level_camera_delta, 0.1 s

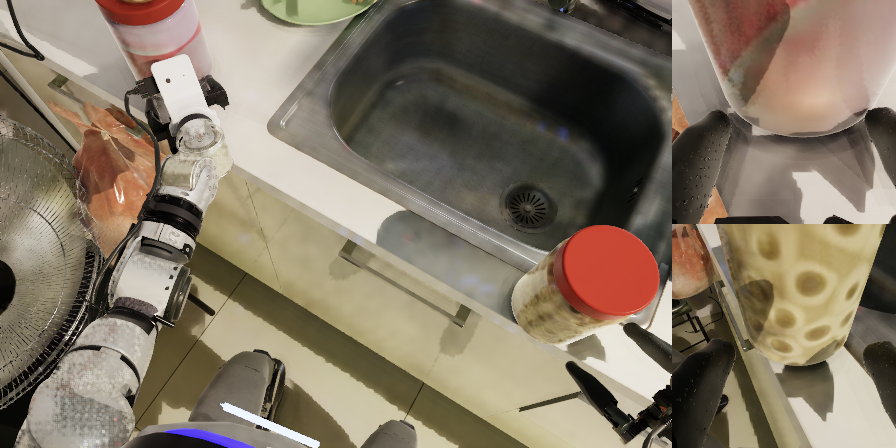R 295 568 106, -50 31 81, 85 2 52, 70. L -227 600 486, -38 34 86, 91 0 41, 78. Camera 618, 0 91 41, 100 0 0

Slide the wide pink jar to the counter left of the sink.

R500500500500500500501 L499496501502500500499
